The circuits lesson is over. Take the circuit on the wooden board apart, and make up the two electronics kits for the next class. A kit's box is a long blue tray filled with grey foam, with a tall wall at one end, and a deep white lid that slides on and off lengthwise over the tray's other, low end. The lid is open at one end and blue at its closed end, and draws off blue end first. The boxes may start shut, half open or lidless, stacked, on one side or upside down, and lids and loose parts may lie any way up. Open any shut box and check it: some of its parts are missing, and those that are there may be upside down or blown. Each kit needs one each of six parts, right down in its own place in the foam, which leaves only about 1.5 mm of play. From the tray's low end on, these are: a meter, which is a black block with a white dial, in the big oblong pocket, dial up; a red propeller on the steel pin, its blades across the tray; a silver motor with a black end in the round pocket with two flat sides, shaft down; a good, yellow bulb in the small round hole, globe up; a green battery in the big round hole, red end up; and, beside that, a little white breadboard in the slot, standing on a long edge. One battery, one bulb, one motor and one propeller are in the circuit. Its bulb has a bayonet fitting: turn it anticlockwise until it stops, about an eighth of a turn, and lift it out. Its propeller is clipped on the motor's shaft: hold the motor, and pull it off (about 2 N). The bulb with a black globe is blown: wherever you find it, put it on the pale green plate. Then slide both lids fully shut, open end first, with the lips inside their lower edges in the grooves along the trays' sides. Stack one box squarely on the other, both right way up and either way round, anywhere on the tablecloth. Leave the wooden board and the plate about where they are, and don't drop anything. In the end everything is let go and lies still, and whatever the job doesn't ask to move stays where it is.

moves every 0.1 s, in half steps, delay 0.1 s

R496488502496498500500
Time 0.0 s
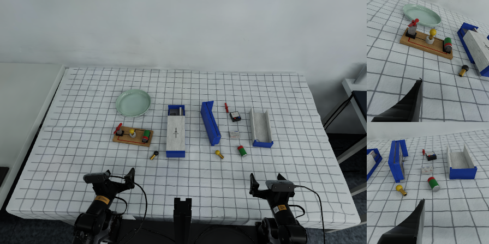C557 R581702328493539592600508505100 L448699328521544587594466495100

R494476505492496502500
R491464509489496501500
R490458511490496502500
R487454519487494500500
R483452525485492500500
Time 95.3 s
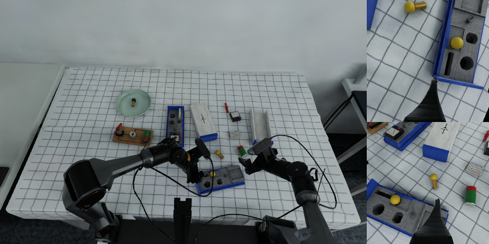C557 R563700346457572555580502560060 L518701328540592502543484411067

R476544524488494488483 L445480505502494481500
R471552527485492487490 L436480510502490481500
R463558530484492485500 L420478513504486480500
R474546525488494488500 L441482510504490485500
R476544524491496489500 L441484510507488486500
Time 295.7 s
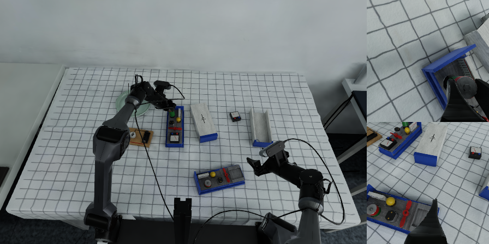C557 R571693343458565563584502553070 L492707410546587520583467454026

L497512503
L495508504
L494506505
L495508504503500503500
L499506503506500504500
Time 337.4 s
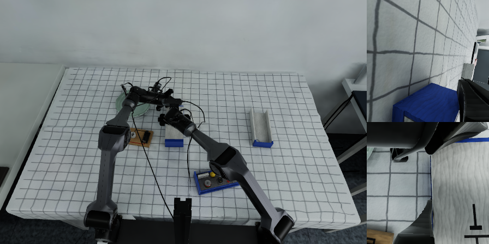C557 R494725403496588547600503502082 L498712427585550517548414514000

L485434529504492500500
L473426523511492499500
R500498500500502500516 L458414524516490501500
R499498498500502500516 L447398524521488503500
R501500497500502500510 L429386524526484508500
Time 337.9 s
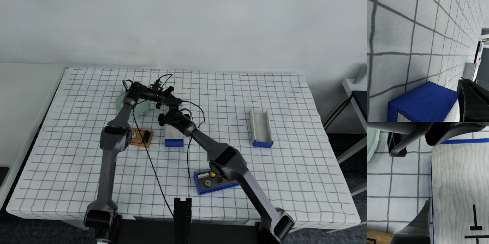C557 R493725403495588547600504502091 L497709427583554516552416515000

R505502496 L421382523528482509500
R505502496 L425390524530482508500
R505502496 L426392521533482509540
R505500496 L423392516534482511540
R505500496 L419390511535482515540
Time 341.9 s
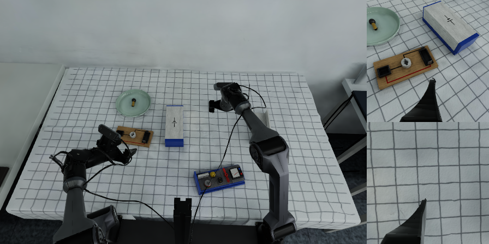C557 R553711407505596529600496496096 L454687346547569556582489444069

R571506500496498506500 L499496478521500508500
R581506500496500506500 L498488490520496504500
R583508499498500505500 L495478503516494501500
R581508498497500503500 L491472513513492500500
R579510494498500505500 L490470516513492499500
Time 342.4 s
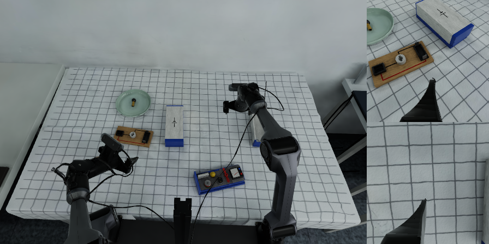C557 R569712406503597525600498495096 L455690341547568557580496440069

R580510492 L490470516513490499500
R579512490498500505500 L490470516513490499500
R571514491501500506500 L491476515511492499500
R560514492501500506500 L492482512507494501500
R548512493 L493488510505496502500
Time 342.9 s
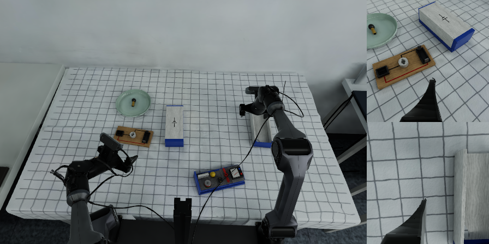C557 R587715402502598522600500493096 L455688341546565560581497441069

R538510496502500504500 L494492507
R526506499 L497496503
R520506500
R516506501
R514508502503500503500
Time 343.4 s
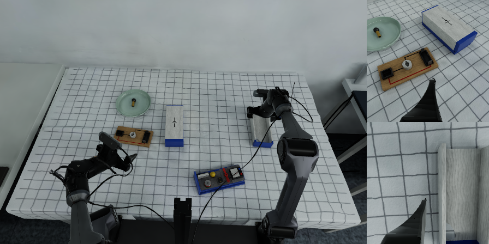C557 R594718400501598521600501493096 L455687342545564562582499442069

R512508503
R512508503
R512506503503500505500
R512506501
R506504504
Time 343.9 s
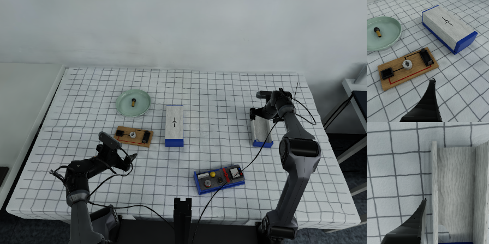C557 R598719400500598521600501492096 L455687342545564562582499442069

R500504504
R498502505
R498502505
R498502505
R498502505
R497502503
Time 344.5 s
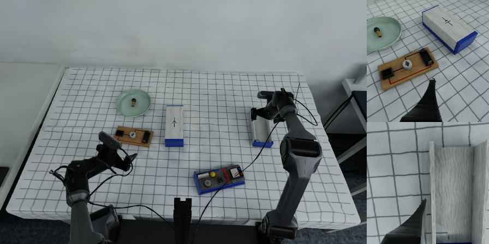C557 R598719400499598522600503492096 L455687342545564562582499442069

hold
hold
hold
hold
R503514501
R503526503
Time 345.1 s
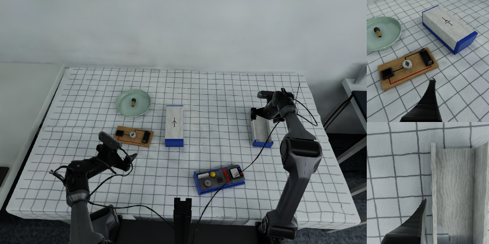C557 R598719400499597522600503492096 L455687342545564562582499442069

R503536505
R501540506
R501532506
R500526504
R500522504
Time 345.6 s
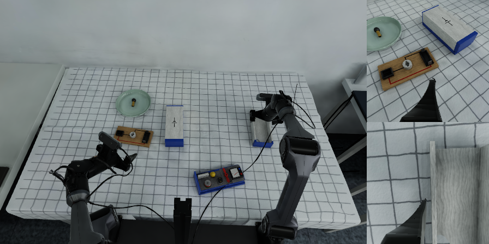C557 R598725401499597523600503492096 L455687342545564562582499442069

R500522504
R499518503
R499518503
R499520503
R499520503
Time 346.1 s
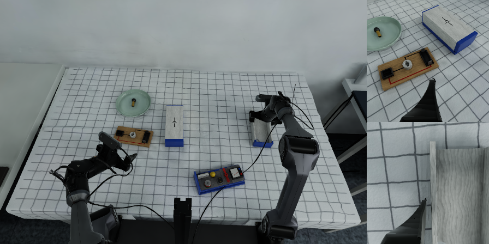C557 R598727402499597523600503492096 L455687342545564562582499442069

R499516503
R498512501
R498508501500500500491
R498506501500500500491
R498506501500500500482
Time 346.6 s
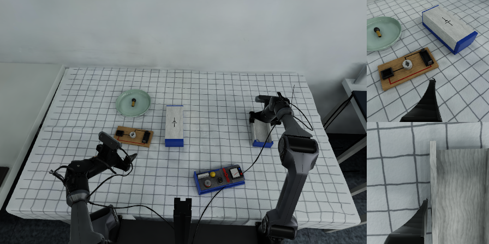C557 R599729403499597523600503492090 L455687342545564562582499442069

R499504498500500500482
R499504498500500500482
R499504498500500500491
R499504498500500500491
R499504498500500500491
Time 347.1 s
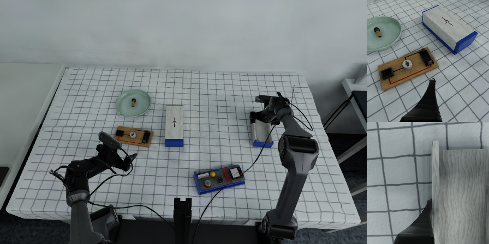C557 R598729403499597523600503492082 L455687342545564562582499442069

R499504498
R499504498
hold
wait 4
R499488498 L523506487492494493500
R499472498 L547512474483486486500
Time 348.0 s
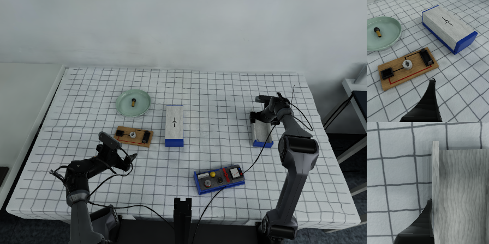C557 R598729403499597524600503492082 L455687342545564562582498443069

R497450499 L565518464473480479500
R496428500499498498490 L566528456467476476500
R492402506507496497490 L556524463467478476530
R487386510515496495490 L545520473468480479530
R485392511520496495490 L535514480475484483517
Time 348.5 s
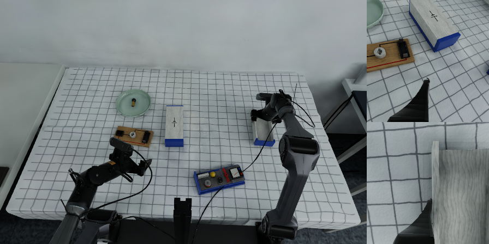C557 R598721402498597523600503493082 L469688336548568555586475456097

R480392509522496494490 L529508487476486487500
R479390507523494494490 L529504491478488486500
R478386506526494495490 L530502493476490487500
R484410503520496495490 L521502497482492491500
R483412501522496496490 L521502497482494491500
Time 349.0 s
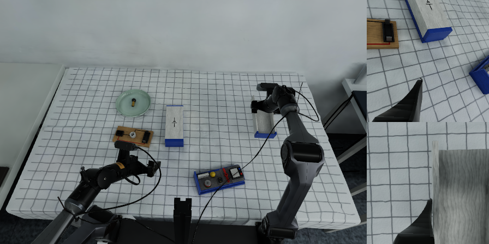C557 R593704404499593536600502497082 L474687334552570549585459468099

R478408499524496495490 L522502496481494491500
R473394499531496495490 L528502494475494489500
R480410500525496497490 L521504493479496492500
R479410498527496496490 L521504493479496492500
R476406496530496497490 L523500494477496489500
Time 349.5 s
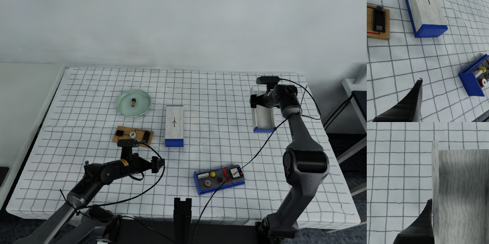C557 R589692404500588547600500500082 L478686334555571544584450477099

R470394492534494497490 L528498494472494487500
R476412496528496498490 L522500494478496490500
R477412493530496497490 L522500494478496490500
R474408488532494498490 L522498496474496488500
R471402485534494497490 L524496495472494487500
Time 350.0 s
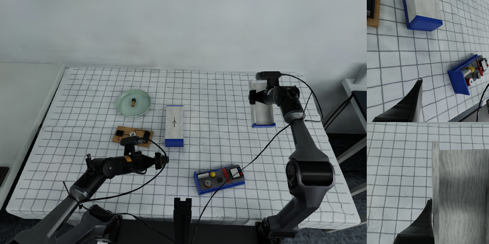C557 R584679403498580560600499504082 L482684334559572536580441487099

R467392480539492498490 L527494496469494486500
R463390477541492499490 L528492498466492485500
R468400478539492499490 L523494498469494486500
R467400476541490499490 L524492500469494486500
R466400469541490499490 L527490501466494485500
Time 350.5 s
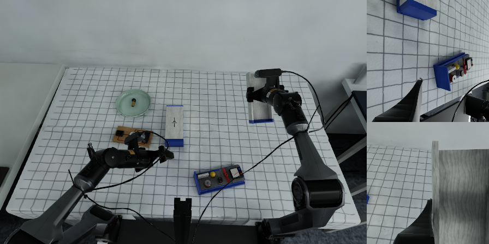C557 R576662399494564577599497510082 L486681335566571525572431505099

R470410472537490498490 L522492501472494487500
R467408467539490499490 L522490501468494484500
R465406461544488500490 L525488502464492484500
R470418468538490500490 L522488501470494487500
R467416462539488499490 L525486502467494486500
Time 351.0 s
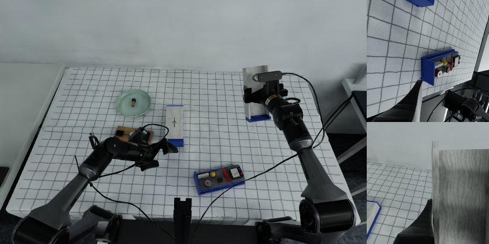C557 R569650393488545588598493517082 L491678338573567515563426524099

R461414454544486500490 L526484503464494484500
R470428463535488499490 L519490502472496487500
R465428459538486500490 L522488501469496486500
R459430450541482499490 L526484503466494483500
R447434438547476496490 L532480507458492480500
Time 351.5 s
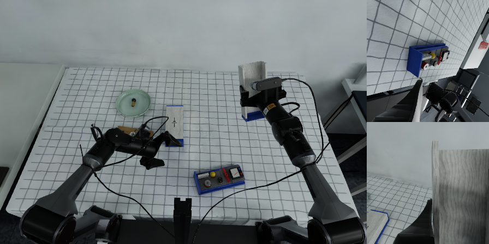C557 R561641385479527594596488525082 L494675340579561507554426541099

R442436436548474495490 L532478507455492479500
R437448434548472493490 L534480506454492477500
R434460434547470492490 L536480506454492477500
R432474434543470489490 L537486503457492478500
R431482437539470489490 L538490500458492480500
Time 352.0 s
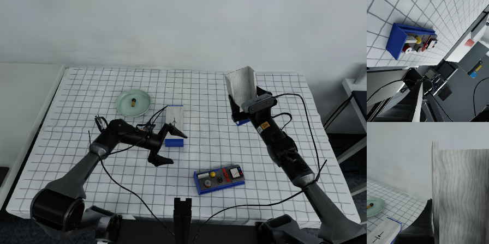C557 R548639374461504592589476539082 L500672344587549498538435566099

R449480451531476490490 L528496498469496486500
R450488453527476492490 L518498496481500491500
R444496451526474490490 L510500493491504495500
R447500452523474492490 L507502492495504498500
R447506452522474490490 L506504493495504498500
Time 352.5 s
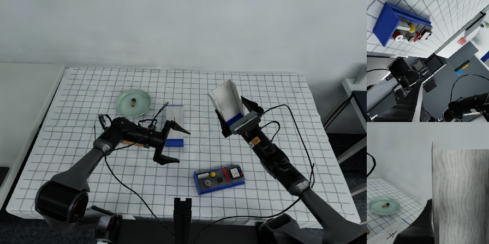C557 R537643365446496584580464549082 L503671345590544496532441574099

R444512451520472491490 L506504493495504498500
R443516453517472490490 L504502494
R443524453516472488490 L503502497
R442532452514470487490
R454524462511476491490
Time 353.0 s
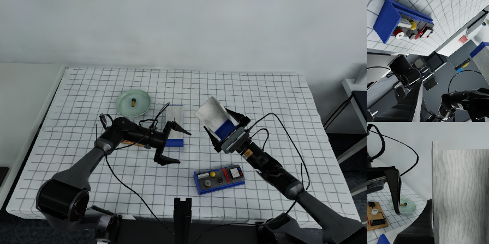C557 R525652354430495571564453560082 L503672344590543494532443575099

R460520466510478493490
R463518467510480493490
R463518467508480494490
R464518466507480492490
R466518465508480494490
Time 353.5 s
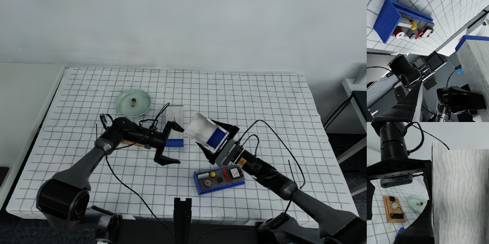C557 R518659348421497561553448567082 L503672344590543494532443575099

R468518464508480494490
R470518463506480495490
R470516463506480495490
R479506474505486497490
R482502475506486499490
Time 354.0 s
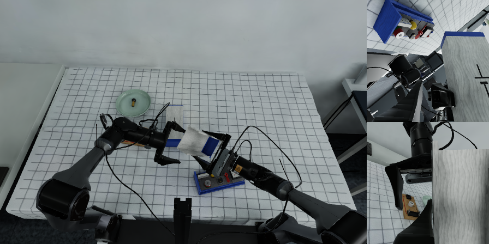C557 R513666340414501550542445572082 L503672344590543494532443575099

R482500475506486499490
R482500475506486499490
R485498476506488499490
R488494479505490502490
R491492480505490502490
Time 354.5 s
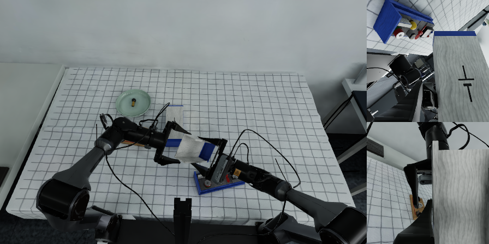C557 R511669335410502544535444575082 L503672344590543494532443575099

R491490480505492502490
R491490480505492502490
R490488483505492502490
R492484488506494504490
R495484494506496504490
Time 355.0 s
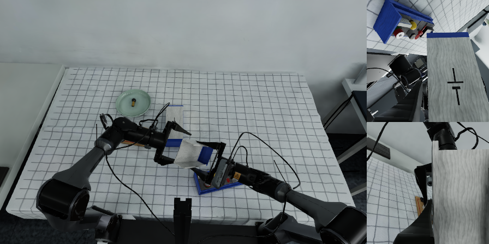C557 R510670331408502539532443576082 L503672344590543494532443575099

R496484495505496502490
R497484497
R496484500
R496484500
R496484502
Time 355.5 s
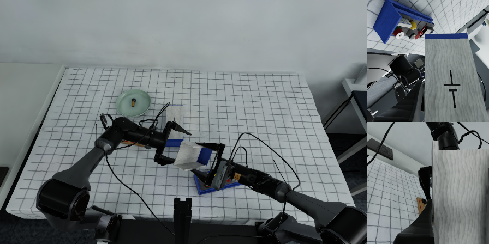C557 R509670330407502538530442576082 L503672344590543494532443575099

R498484501
R498488501
R500492500
R500496500
hold
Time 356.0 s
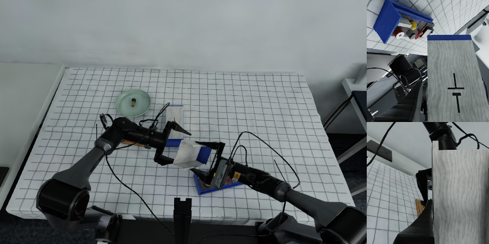C557 R509669331407501538530442576082 L503672344590543494532443575099

hold
L510510498499502498500
L519518498497502495500
L530524497
L537526498
L538526502
L534524502
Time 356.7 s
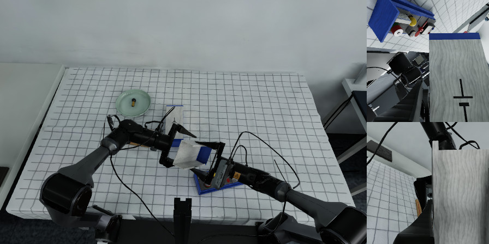C557 R509669331407501538530442576082 L509675343591540491533442575099

L521520503
L517516503
L515516504
L515516504
L511512504
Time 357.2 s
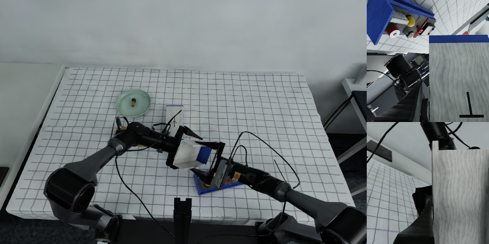C557 R509669331407501538530442576082 L514677343591540491532443575099

L511512504
L512512503
L512512503
L509510505
L503508505
